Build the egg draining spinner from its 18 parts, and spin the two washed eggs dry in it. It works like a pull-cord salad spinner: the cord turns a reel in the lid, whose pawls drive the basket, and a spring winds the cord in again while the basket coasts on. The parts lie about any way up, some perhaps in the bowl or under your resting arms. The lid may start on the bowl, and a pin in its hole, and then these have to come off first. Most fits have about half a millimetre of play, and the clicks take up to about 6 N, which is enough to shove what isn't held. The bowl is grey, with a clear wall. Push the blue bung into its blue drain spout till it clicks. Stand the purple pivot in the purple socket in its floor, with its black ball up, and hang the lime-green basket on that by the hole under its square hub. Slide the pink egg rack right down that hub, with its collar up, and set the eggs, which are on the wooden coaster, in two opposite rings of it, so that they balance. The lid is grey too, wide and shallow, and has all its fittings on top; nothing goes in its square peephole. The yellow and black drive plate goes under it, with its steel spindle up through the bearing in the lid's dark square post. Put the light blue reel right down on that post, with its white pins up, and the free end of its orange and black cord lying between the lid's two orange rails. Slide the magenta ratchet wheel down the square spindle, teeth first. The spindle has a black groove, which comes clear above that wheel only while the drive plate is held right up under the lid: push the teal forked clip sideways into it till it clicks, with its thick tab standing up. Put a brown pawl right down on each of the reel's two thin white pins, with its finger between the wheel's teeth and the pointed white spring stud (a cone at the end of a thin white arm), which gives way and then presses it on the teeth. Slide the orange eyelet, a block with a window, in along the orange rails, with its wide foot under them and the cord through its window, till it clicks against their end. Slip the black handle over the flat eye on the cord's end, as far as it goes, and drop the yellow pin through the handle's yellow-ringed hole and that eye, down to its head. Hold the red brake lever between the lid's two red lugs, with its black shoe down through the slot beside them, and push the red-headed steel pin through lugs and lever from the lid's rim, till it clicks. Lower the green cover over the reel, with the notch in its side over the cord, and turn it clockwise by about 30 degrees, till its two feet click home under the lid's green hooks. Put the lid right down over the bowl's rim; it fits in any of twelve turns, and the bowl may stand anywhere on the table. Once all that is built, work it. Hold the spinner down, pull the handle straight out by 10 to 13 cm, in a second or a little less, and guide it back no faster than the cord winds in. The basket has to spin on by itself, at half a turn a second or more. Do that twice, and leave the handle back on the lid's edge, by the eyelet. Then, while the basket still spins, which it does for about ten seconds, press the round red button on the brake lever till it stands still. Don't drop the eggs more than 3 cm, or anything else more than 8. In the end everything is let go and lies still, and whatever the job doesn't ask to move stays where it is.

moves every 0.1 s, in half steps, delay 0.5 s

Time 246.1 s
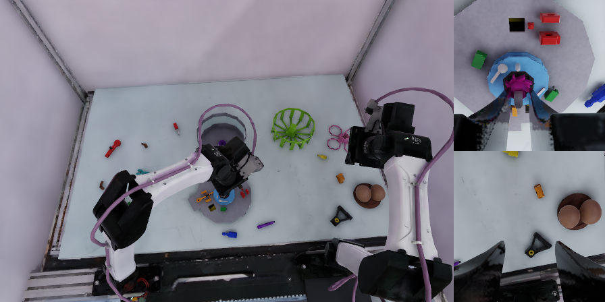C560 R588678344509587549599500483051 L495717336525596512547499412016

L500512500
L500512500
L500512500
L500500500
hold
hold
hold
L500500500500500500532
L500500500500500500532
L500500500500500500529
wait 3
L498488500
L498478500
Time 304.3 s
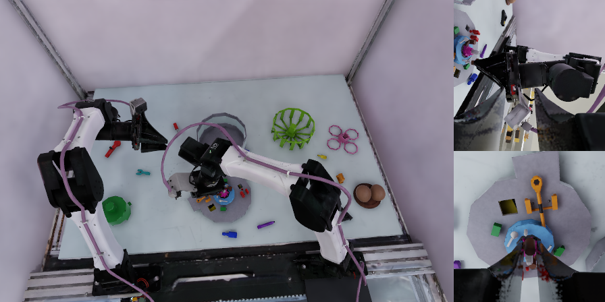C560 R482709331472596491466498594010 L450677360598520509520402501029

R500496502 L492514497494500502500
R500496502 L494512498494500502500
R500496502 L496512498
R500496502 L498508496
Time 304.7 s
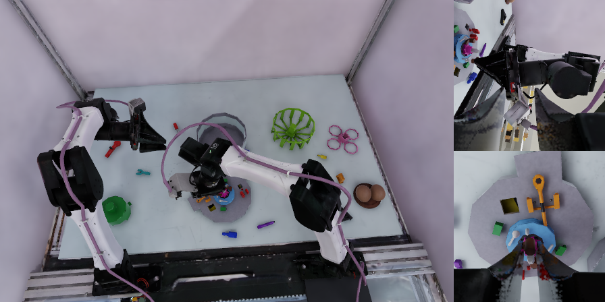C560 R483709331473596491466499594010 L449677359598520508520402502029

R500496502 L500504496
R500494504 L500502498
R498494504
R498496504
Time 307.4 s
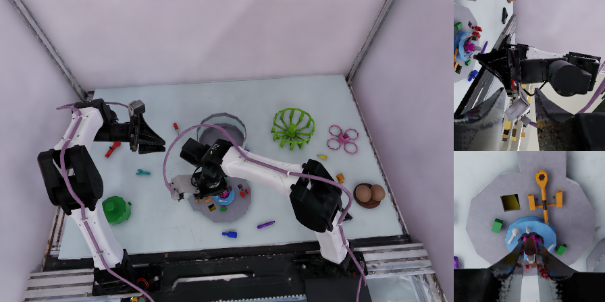C560 R484710331474596491462498593010 L448678359597521508521402504029

R500504500
R500504500
R502504500
R500504500
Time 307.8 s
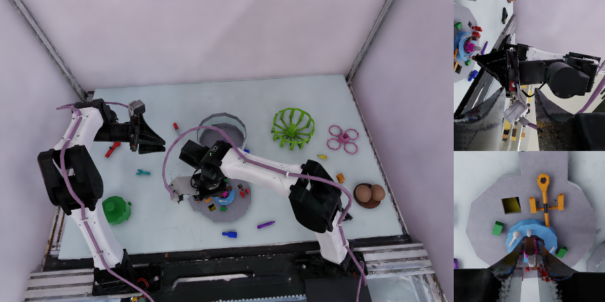C560 R483711331474596491462498592010 L448678359597521508521402504029

R500504500
R500504500
R500504500
R500504500
R500504500
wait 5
R500500500
R500502498
hold
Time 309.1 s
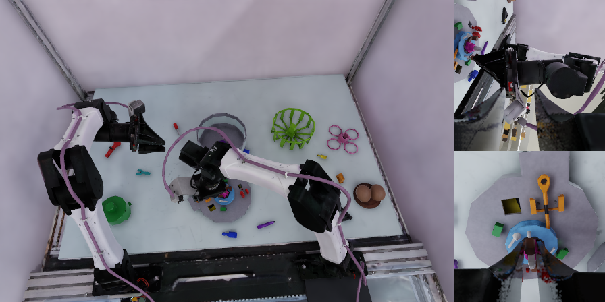C560 R484712331475596491461498592010 L448678359597521508521402504029

R500504498
R502504498
R500504498
R500504498
R500504498
R502504498
R502504498
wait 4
R500500498
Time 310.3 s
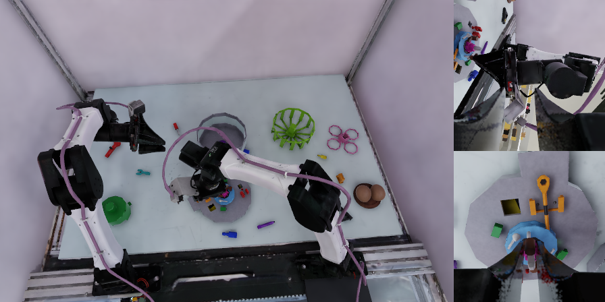C560 R483712331475596491461498592010 L448678359597521508521402504029

hold
R500502500
R498502500
R498504502
R500504500
R500506500
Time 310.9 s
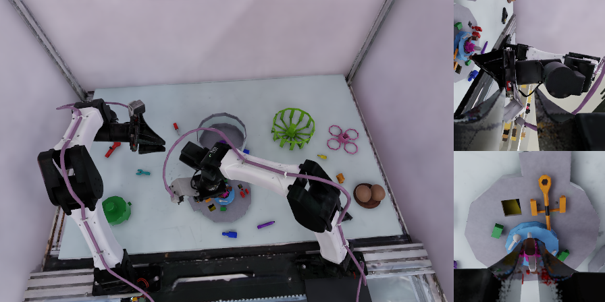C560 R484713330475596491461498592010 L448678359597521508521402504029

R500506500
R498506502
R498506502
R498504502
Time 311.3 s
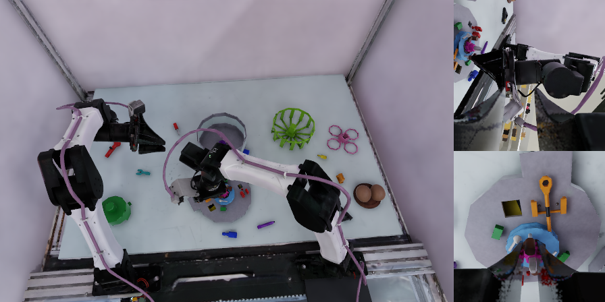C560 R484713330475596491461498592010 L448678359597521508521402504029

R500504500
hold
hold
hold
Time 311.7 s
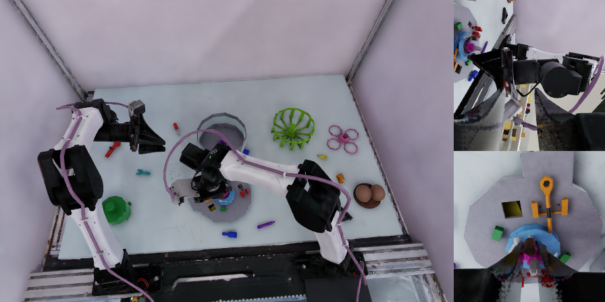C560 R484714330475596491461498592010 L448678359597521508521402504029

hold
R498506500
R498508500
R498510500
R498512500
R498512500
R498514500
R498514500
R498516500
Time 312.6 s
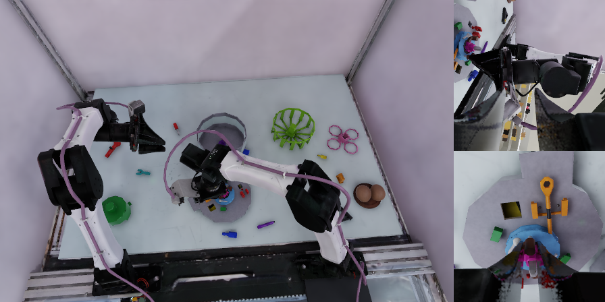C560 R484714330475596491461498592010 L448678359597521508521402504029

R498516500
R498518500
R498516500
R498512500
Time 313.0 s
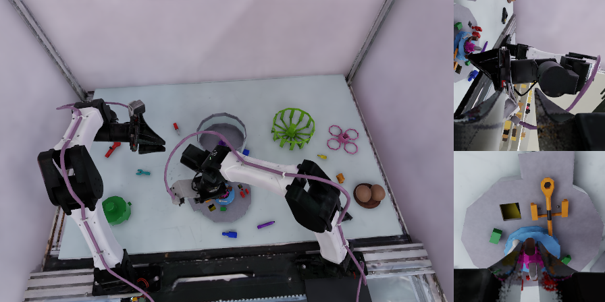C560 R484715330474596492461498592010 L448678359597521508521402504029

R498512500
R498512500
R498512500
R500500500
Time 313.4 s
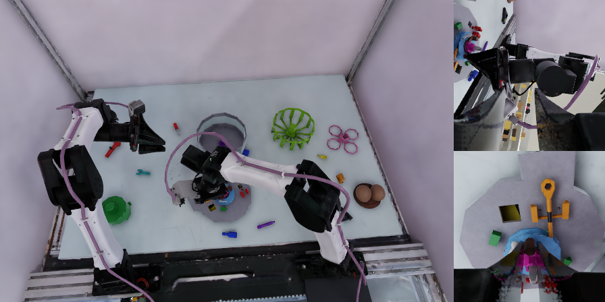C560 R484716330474596492461497592010 L448678359597521508521402504029

hold
R500498500
R500496500
R500494500
R500492498
R500490498
R502490498
R500492498500500500531
R500492498500500500531
R500492498500500500527
R502490498
R502488498
R502488498
R502488498
R502488500
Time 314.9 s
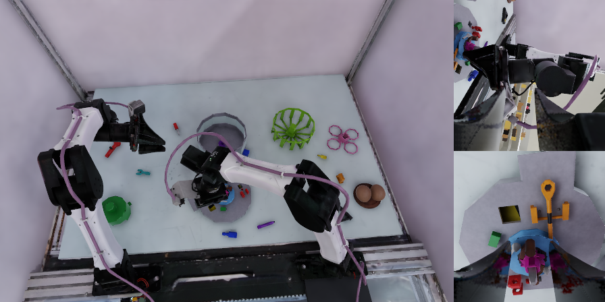C560 R484717330474596492461498592038 L448678359597521508521402504029

R502488500
R500488500
R498488502
R496488502
R496490504
R496492504
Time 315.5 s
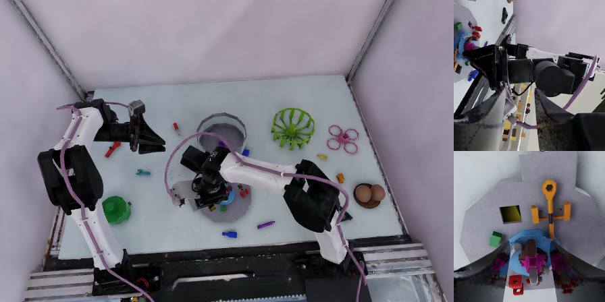C560 R484717330475596491461498592039 L448678359597521508521402504029

R498492502
R498492502
R498494502
R498494502
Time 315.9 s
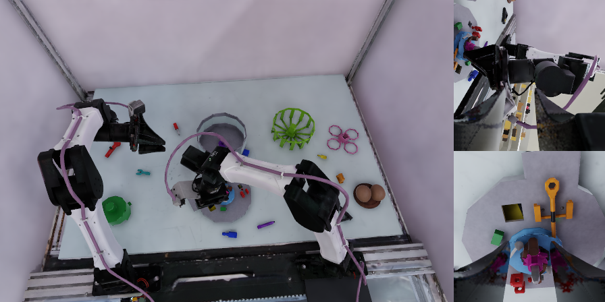C560 R484717330476597491461499592039 L448678359597521508521402504029

R498494502
R498494502
hold
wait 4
L488512501491490509508
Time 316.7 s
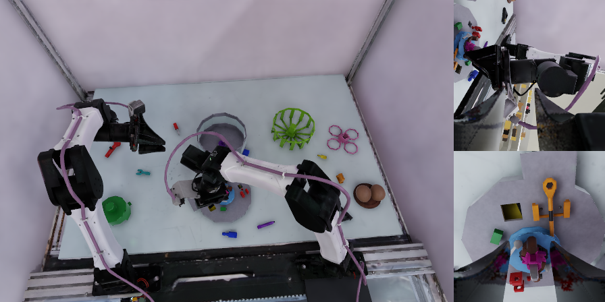C560 R484716330475596492461498592039 L448678359597521508521402504029

L478526500484480519508
L468536501480472528513
L461528509483470539508
L460526519486470543513
L458534521482468545508
R500492500 L457544517478466544508
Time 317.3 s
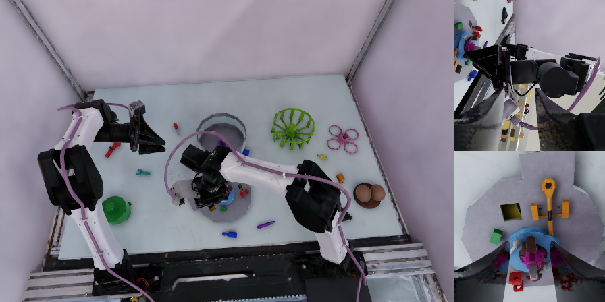C560 R484715330474596492461498592039 L448680359597522509521403509033

R502480498 L457546517476464544500
R504460502 L455542516478464546500
R510444503 L453538516478464546500
R516440505490512505500 L451538516478464546500
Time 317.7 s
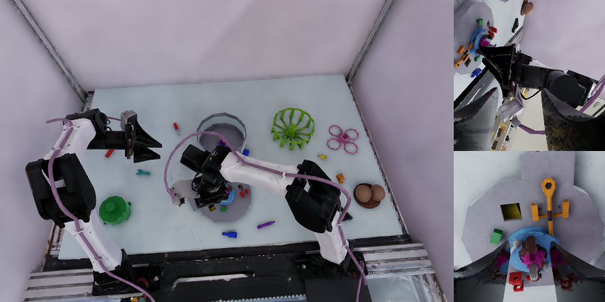C560 R484715330474596492461498592039 L443685358592535518530408525046

R524446506477522508500 L449540516476462546500
R530458506467532513500 L451542514476464546500
R531464511461538515500 L453540512476464546500
R529468508457538517500 L451538512478464548500
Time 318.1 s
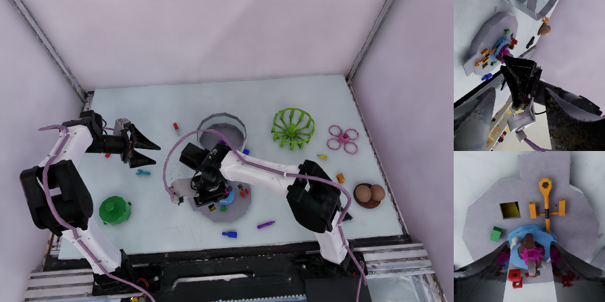C560 R483712331474596492461497592039 L439692358582553523541419543051

R526466502456538519500 L447536512478462548500
R520468500456536523500 L447536512478462548500
R518470499456536523500 L449536512478462548500
R516478497454536524500 L451536510478464548500
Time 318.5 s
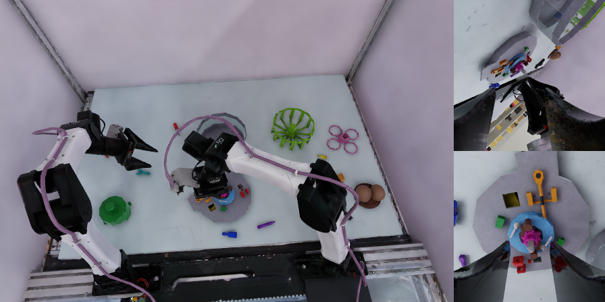C560 R484704332468594489470501595039 L433699358567570524546435560051

R516490495454536522500 L449538510478464548500
R517500493452536522500 L447538510476464548500
R512500497454538524500 L445542510474462548500
R510498503456538527495 L445544510472462548500
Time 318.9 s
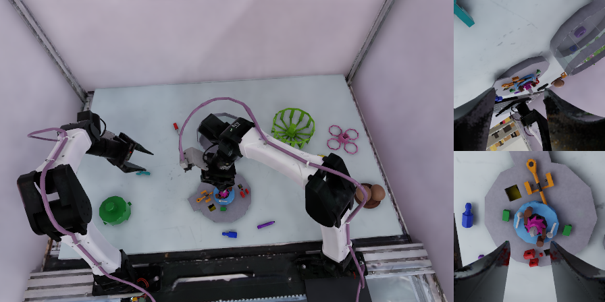C560 R489699336457588481488516598039 L427705358550584522545453576051

R507494507458538529495 L445544510472462548500
R507494511460538529494 L447540508474464546500
R507494511460536529500 L447534506474466546500
R507494511460536529500 L459520505483476537500
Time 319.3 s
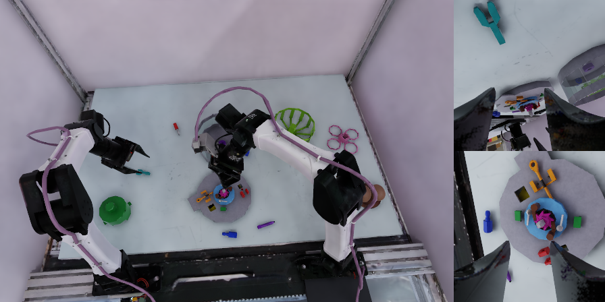C560 R492697336445580474505534594039 L422710358531593517540471587051

R507494513461536531500 L467510505490484527500
R507492515461536531500 L478500502496492520500
R509490515461538531500 L482496505499496516500
R509488519463536531500 L483496507499498516500
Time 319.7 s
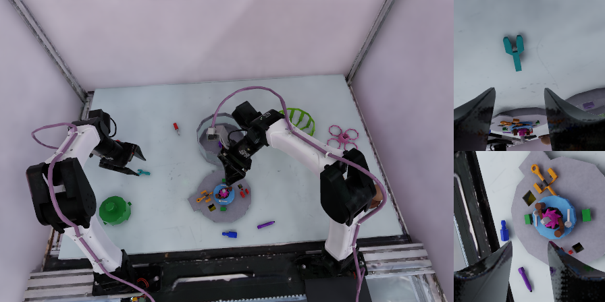C560 R495697338433569473519551584034 L417717358514599507529489595051

R511488519463536531500 L485496507499498514500
R510486521463536531500 L487496507501498512500
R510488521463536531500 L492500503499500508500
R512486521465536531500 L494502500
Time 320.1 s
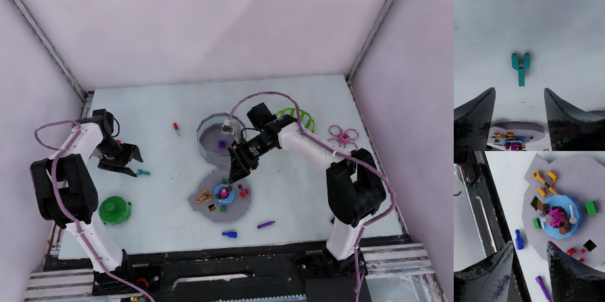C560 R498697339422558476529567568033 L414719358506600502523497597051

R512484521467536531500
R514482523467536531500
R516480523469536532500
R516478525469536532500
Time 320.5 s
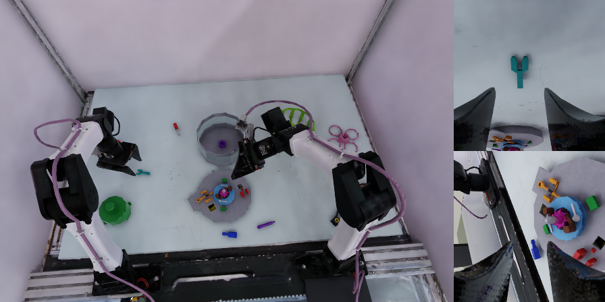C560 R500696341413546483533581548033 L413719359501600502522498598051

R518476526470536530500
R520474526472536530500
R522472526474538528500
R516478519482528521500
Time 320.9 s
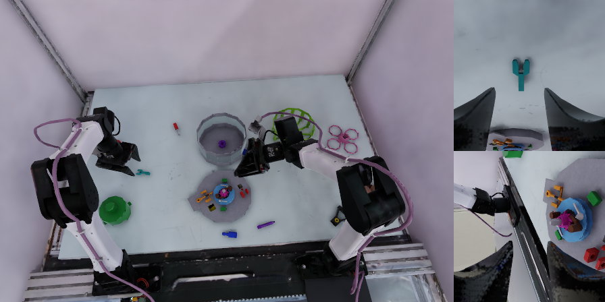C560 R503696343406534495532591525033 L412719359499600501522499598051

R516480521484528519500
R516480521487528517500
R520488520485530515500
R522492520483532515500
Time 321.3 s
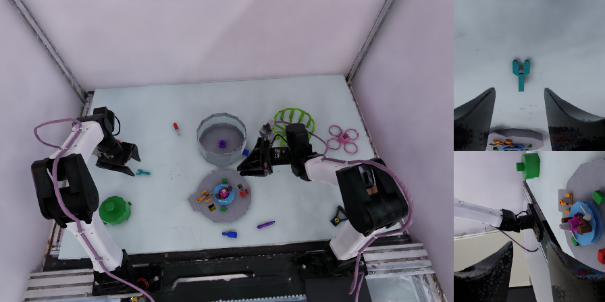C560 R505695346403524507524597502033 L412719359499600501522499598051

R522490522483532517500
R522490520487528515500
R519492516493522509500
R515496513498516506500
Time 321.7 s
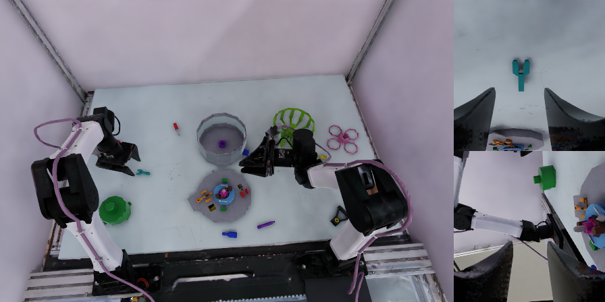C560 R506692347403517516516598488033 L412719359499600501522499598051

R511502507502512502500
R512506505504508502500
R512508503504508500500
R512508503504506500500
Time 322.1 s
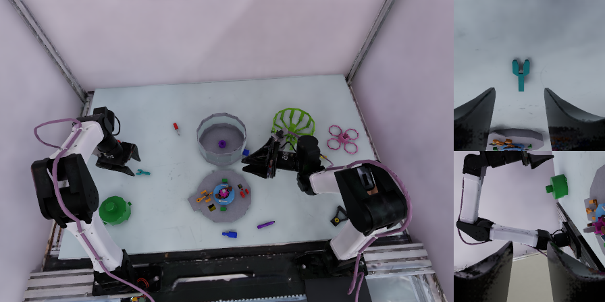C560 R508691349404514525508597477033 L412719359499600501522499598051

R510508503504506500500
R506506502
R502504502
R500504502
